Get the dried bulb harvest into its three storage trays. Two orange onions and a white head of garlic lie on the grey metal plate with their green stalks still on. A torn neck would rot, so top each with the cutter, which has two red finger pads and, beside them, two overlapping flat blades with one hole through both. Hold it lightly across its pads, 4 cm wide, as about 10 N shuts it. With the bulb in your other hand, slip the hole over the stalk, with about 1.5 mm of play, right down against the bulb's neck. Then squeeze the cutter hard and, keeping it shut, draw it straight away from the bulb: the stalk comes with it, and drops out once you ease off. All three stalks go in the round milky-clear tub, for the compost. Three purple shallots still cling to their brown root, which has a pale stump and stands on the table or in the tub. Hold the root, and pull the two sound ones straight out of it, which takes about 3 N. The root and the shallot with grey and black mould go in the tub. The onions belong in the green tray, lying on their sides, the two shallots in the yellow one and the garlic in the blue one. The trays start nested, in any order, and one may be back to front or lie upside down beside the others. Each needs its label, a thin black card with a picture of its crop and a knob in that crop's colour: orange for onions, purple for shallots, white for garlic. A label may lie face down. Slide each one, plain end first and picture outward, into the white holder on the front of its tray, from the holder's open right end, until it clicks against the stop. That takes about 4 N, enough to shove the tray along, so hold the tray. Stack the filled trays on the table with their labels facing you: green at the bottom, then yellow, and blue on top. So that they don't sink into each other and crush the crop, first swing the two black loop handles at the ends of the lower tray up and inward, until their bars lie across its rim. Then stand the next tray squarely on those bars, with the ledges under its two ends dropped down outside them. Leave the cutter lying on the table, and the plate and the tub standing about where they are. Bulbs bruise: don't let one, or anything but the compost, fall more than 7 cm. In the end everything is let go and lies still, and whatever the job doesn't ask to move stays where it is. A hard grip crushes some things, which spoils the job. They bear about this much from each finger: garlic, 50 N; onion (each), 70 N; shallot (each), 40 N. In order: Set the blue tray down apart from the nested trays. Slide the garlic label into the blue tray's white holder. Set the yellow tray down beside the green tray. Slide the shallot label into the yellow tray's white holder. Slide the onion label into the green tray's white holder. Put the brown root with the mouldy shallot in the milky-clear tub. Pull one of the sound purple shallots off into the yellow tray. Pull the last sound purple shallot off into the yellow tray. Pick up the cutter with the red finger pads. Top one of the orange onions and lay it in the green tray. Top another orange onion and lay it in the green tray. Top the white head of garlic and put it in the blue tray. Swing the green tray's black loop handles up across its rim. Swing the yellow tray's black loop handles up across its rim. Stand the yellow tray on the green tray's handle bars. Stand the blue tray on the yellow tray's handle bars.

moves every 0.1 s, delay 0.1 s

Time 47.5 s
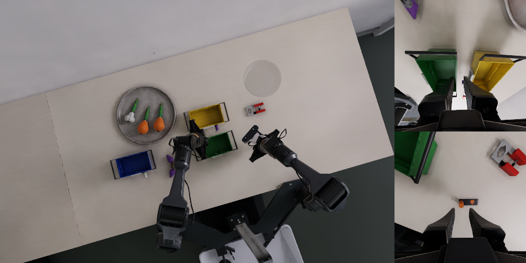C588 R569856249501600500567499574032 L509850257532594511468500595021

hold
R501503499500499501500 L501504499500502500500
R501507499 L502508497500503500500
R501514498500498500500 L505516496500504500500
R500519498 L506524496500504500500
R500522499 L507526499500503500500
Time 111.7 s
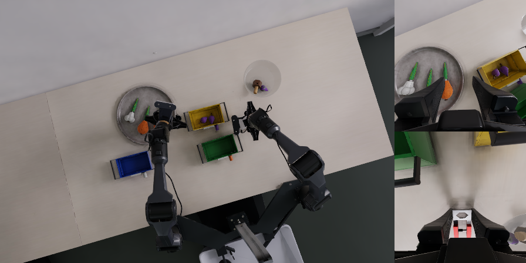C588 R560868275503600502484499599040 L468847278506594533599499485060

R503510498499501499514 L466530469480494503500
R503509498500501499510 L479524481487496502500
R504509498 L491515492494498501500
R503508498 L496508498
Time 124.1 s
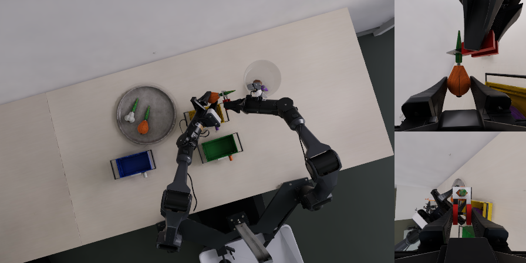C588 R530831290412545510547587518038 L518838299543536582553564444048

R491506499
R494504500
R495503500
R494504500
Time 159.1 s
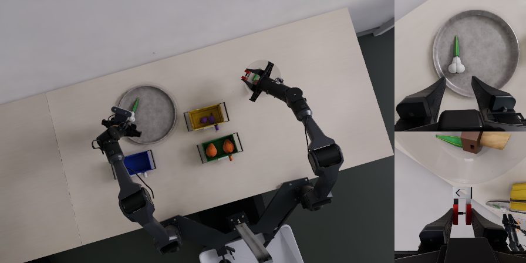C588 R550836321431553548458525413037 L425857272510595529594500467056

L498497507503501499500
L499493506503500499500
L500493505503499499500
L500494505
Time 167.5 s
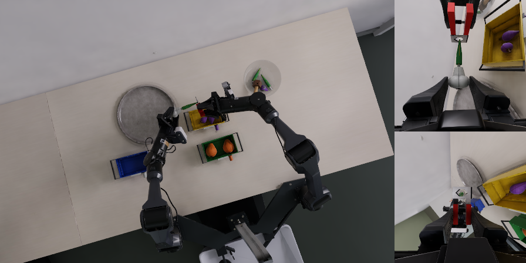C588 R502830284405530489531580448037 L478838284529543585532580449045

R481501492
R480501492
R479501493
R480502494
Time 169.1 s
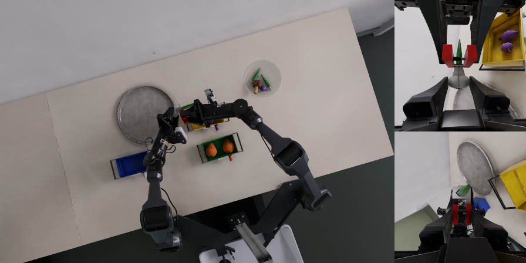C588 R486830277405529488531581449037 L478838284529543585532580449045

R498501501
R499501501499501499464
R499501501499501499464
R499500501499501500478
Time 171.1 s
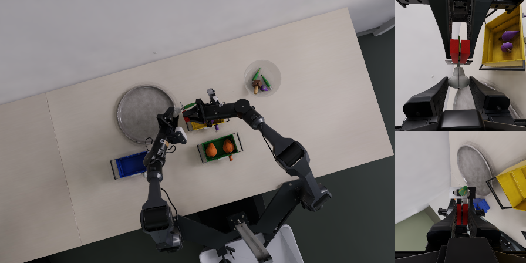C588 R489831279405529490530580448022 L478838284529543585531580449045

R511499504
R511497504
R510496503
R508496503
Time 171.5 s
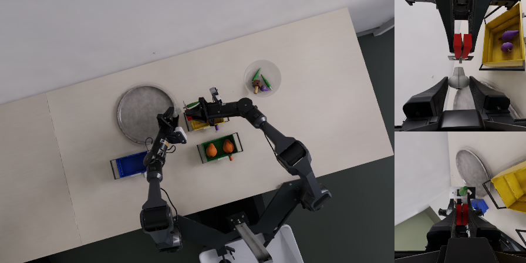C588 R491831280405529490530580447022 L478838284529543585531580449045

R506496501
R504497501
R504497500
R504497500
R503497500
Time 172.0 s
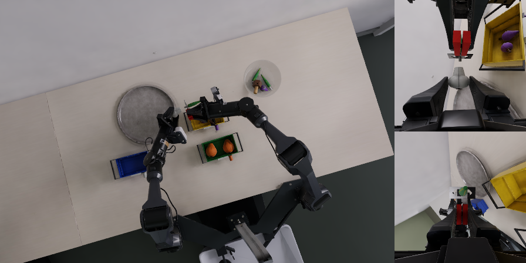C588 R492831280405529490530580448022 L478838284529543585531580449045

R503497501
R502498501
R501498501
hold
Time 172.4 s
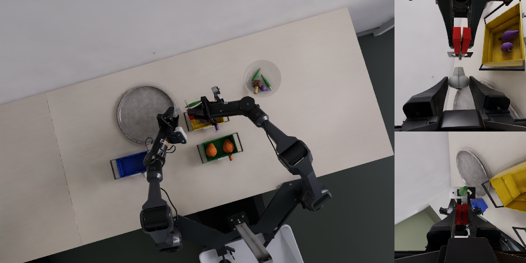C588 R493831280405529489530580448022 L478838284529543585531580449045

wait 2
R505491508500502500490 L490496500499495499490
R510484515499504500490 L480492501498490498490
R525472531497509501490 L460485498496480495490
R537464544496513501490 L443481495494472493490
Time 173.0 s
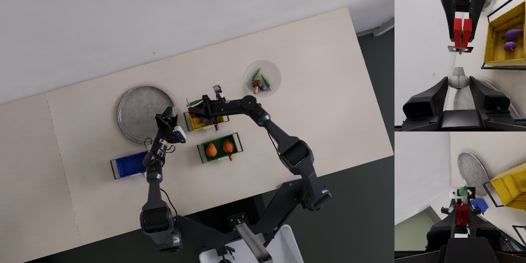C588 R496827284405529492529580447022 L474835284522544587537579451045

R549466552493516500490 L435483488492467490490
R556471555490518500490 L433487482490465487490
R562484553486519499490 L437494475489465486490
R565494550484519498490 L441498470489465485490
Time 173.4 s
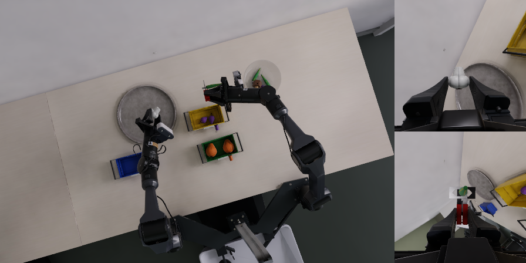C588 R514816302405529509517575436022 L453829280495551586563568463045

R567509544481519497490 L447503464489465484490
R568519540478520496490 L451506460490466483490
R567533533475519497490 L458512455489466482490
R567542528473519497490 L463517451488467482490
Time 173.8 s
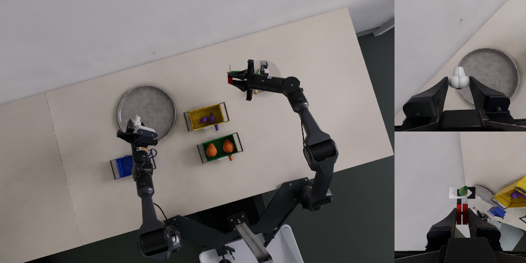C588 R537819317409535523503559419022 L436829269473562573584552486045

R564550521473518498490 L470523447487467482490
R561558516471518498490 L475526443486468481490
R547555508475514498490 L482528440485468481490
R534547502479511499490 L488530438485469481490
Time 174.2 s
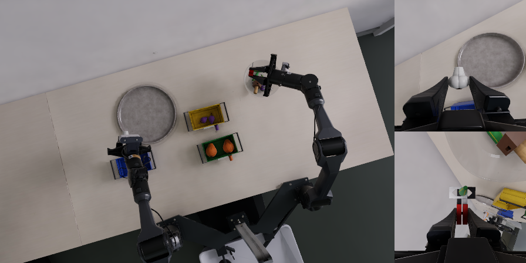C588 R559833324416545530486536408022 L428835252464577552593534514045

R516530499487506500514 L496531436484470481490
R505518498492503500513 L501531435483471482490
R500512498495501500509 L504525446486477485490
R500510498496501500500 L505520458488483489490
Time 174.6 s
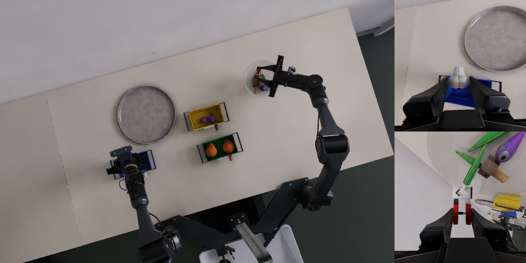C588 R563838324417548530483529406036 L427843234468591528589520540045

R500510498497501500500 L504512474492490494490
R499510499497501500500 L502507485495495497490
R499509499497501500500 L501505490497498499490
R499507499 L501504492
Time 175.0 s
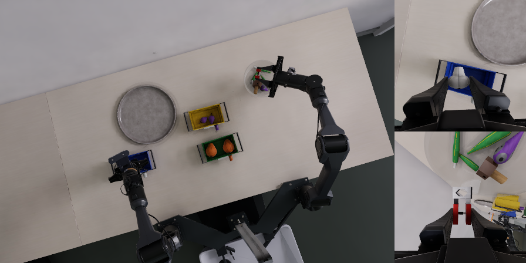C588 R563839323417548529483528405036 L428845229470593521587517547045

R500503500 L501504492
L500504493
L500503494
L500502496
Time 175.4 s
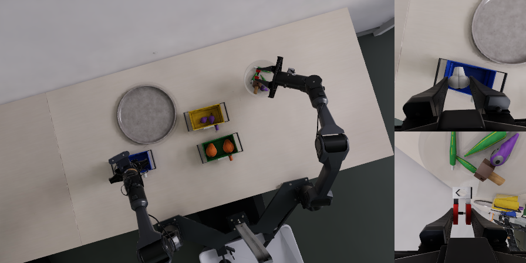C588 R563840323417549529482526405036 L428845228470593520587517547045

L500501497
hold
hold
hold
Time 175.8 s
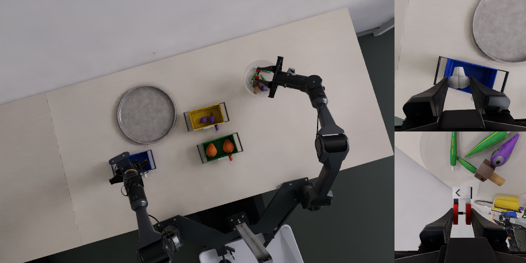C588 R563840323418549529482526405036 L428846227471594519586517547045

hold
R498494499505498498500 L498504500498504500490
R496489498509496496500 L497509500496506499490
R495479495518491491500 L496519499494510498490
R494470492526487486500 L496529499492512496490
R494467489531484482500 L497534501494511497490
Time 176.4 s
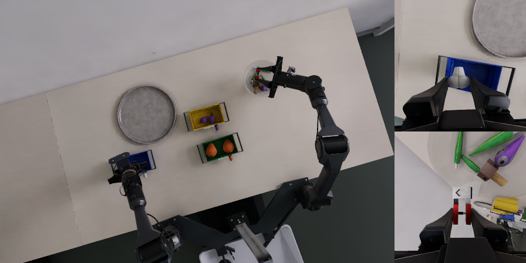C588 R562836323419550531490539409036 L427850225474595515590519538045

R494469488532483480500 L498535503496508498490
R496474486532483479500 L500531504499504499490
R497477485532482479500 L501527503
R498481485532482478500 L500520503
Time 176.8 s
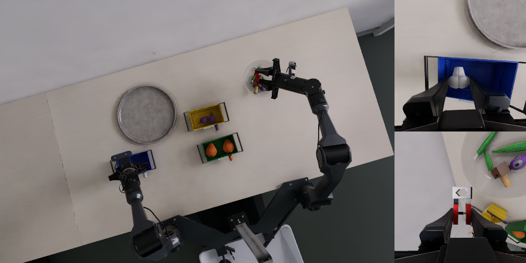C588 R560828318424556534517567427036 L427860225477596513593518531045

R499483485532481478500 L500514503
R500486484531481477500 L500508503
R501488484530480477500 L500506502
R502493484529479476500 L500505502500500499514
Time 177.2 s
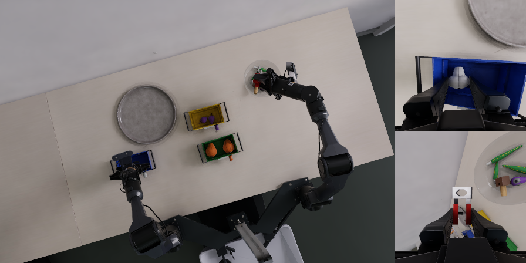C588 R559824313430562536547578458036 L427862226476596514593518531045

R502496483529478476500 L501505501500500499506
R503501483528478475500 L501504501
R504505482527477475500 L500504502
R505510482525476475500 L502499501
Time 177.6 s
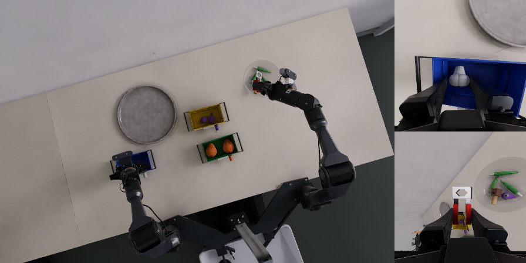C588 R560825306437568538571570494036 L426863226477596513593518531051

R505514481524475474500 L503494501
R506519480522474474500 L504482500
R507523479521473474500 L506471499
R508529477518471474500 L507459500502499500500
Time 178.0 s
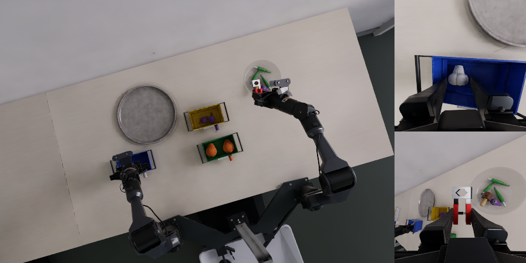C588 R561832299445576536584546529036 L427860225477596513593518532051

R509533476517470474500 L508452502503498499500
R510537473514469474500 L516453511507492494460
R512541472513468475500 L524457518511486490460
R514545468510467476500 L535467523514480483464
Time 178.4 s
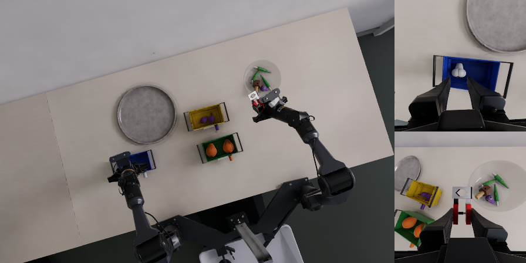C588 R564846289456585530577518561036 L430846227480596517591512539017

R515549466507467477500 L542473525515475478483
R514550469503472481500 L548479523513473474500
R512549473501477485500 L552483521510473471500
R508538485501485491500 L555488517506473470500
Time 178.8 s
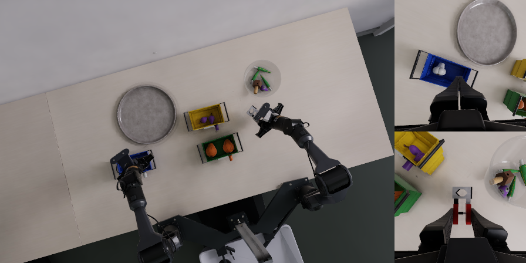C588 R569862277467592520556503583036 L444840235497596527575484564000

R504527494502491495500 L556491514503474469500
R501516500502496498500 L556495510499475468500
R501509502502498499500 L556498508497476467500
R501505501 L556504504492477467500
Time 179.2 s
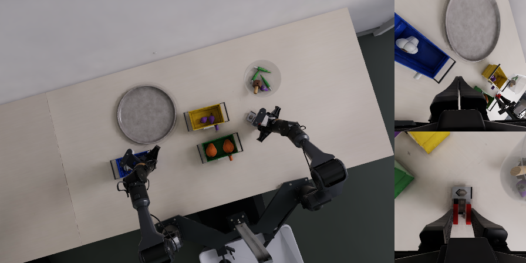C588 R570868276469593518551500586036 L460838239520593532543462582000

R501503500 L556509500488478467500
R501502500501499499514 L555512496485479468500
R501502500501499499514 L553513494483479468500
R501502500501499499506 L550514493480479469500
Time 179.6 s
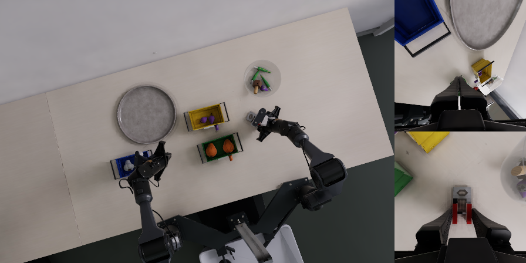C588 R570869276469593519551500586049 L476842239543586529507465593000

R501502499 L548515492479480470500
R502497498 L545517492479482473500
R504493497 L543519492479483476500
R507480496 L533516494484489483500
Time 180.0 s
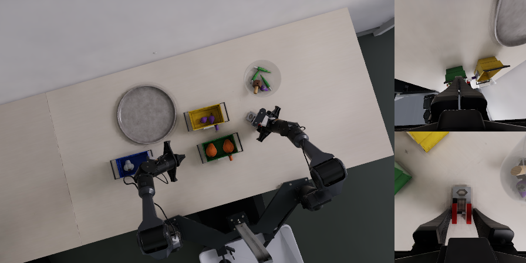C588 R570869276469593519550499587050 L489849237560577523478489597000

R510468493 L525512496489493489500
R504462488499493500460 L516506497494497493500
R499463483498487500460 L511502498497499496500
R486470477498476500466 L507500498499500497500
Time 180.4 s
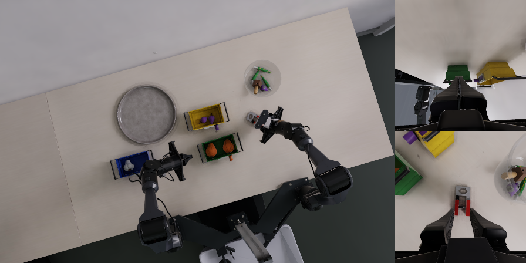C588 R571859272468593517544499590015 L494852237565573520471499596000

R475473475500467502485 L506499498
R468476472501461503500 L505499497
R466475469501459505500 L505499497
R467477469501461506500 L505500498
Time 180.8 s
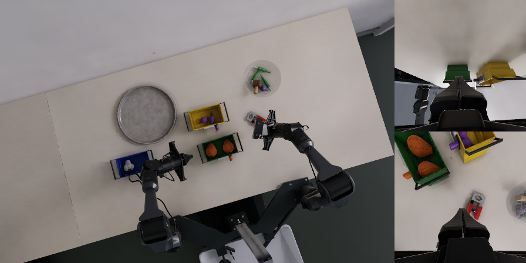C588 R563853263463593502506500600000 L495852237565573521470500596000

R469479470501463507500 L504499498
R476487478501474506500 L503499498
R483494486500484504500 L501499499
R490498493500492502500
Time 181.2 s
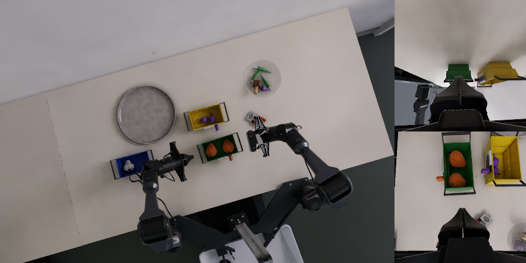C588 R556849255459591490474499596000 L496852236566572520471501596000

R494498498499497502500
R496497499
R497496500
R498496500
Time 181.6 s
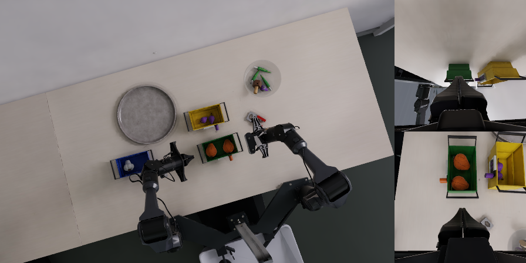C588 R554850255458590489471499596000 L496852236567572520471501596000

R498497500
R498497500
R499498500
hold
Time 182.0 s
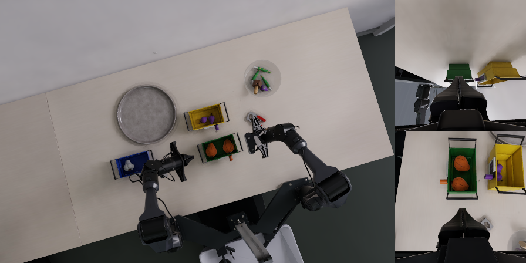C588 R554849254458590488471499596000 L496852236567572520471501596000

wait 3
R499503500 L502502501
R498507500501500499500 L505505502
R495514500 L510509504
R492520500 L514513506
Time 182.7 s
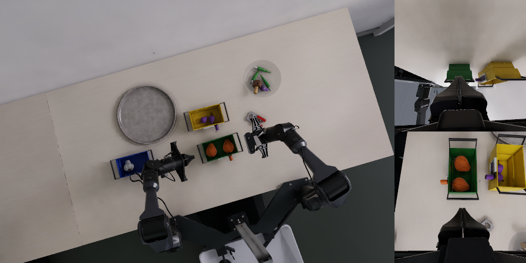C588 R553850254458590487470500596000 L497853236567572519472501596000

R490522499 L515514507
R490521497 L515513508
R489511495 L515505508
R488502494 L514498507
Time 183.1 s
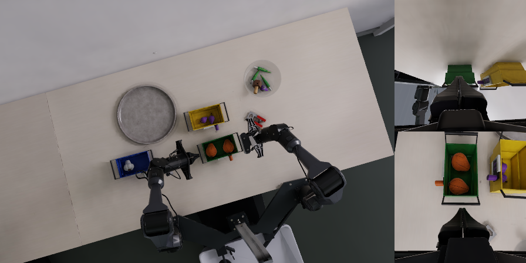C588 R549856254458590488470498595000 L503857238567572518472501596000

R487494494 L513491508
R485489496 L512486508
R484487496 L513484509
R484488495 L514484509
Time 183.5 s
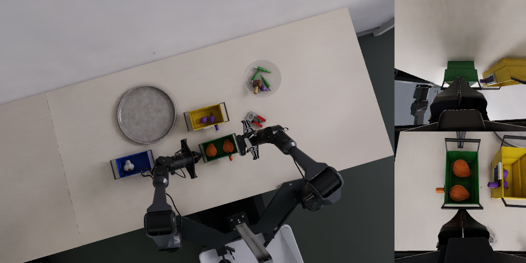C588 R544854252458590488471499596000 L508854239568571518472502596000

R483492494 L515489509
R482495495 L516493509
R482502495 L515499509
R483508495500501500500 L514503509
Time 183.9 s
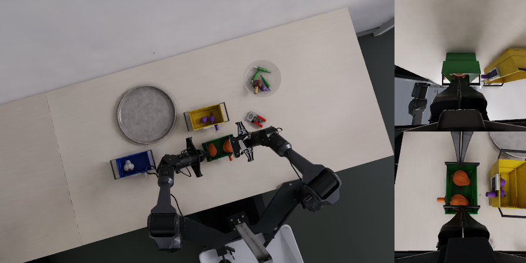C588 R538851250458590488470499595000 L513853241567572517473502596000

R489510497 L510505508
R492509500 L507507507
R495505502 L503504506
R497503503 L501502505
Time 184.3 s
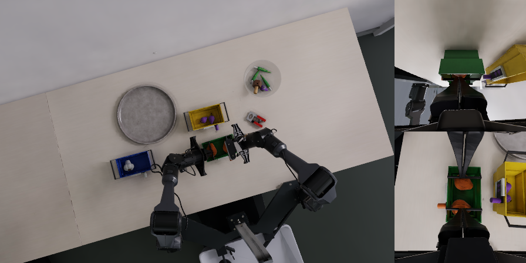C588 R536854248459590487469500595000 L516854242567572518472502596000

R499498503 L497496504
R501493504 L493491503
R505482505 L485480501
R509472506 L479469499
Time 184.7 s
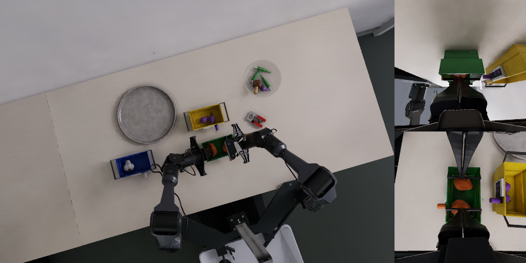C588 R536853249458590487470500595000 L515853241567572518472502596000

R511467513501503501500 L472462509504497501500
R513467521501505502500 L468460519506496501500
R509480538500509504500 L461466538508493502500
R505490552499512507500 L456472552509490502500
